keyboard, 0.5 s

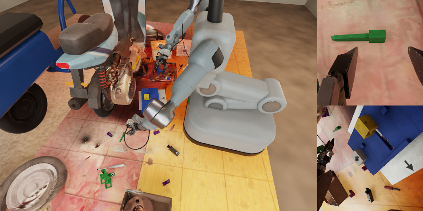R 2 853 1080, -34 71 -61, 55 68 49, 101. L -231 1046 635, -60 76 24, 35 -1 94, 53. Camera 1126, 0 76 65, 100 0 0

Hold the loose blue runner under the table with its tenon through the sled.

L> a5 f4 w1
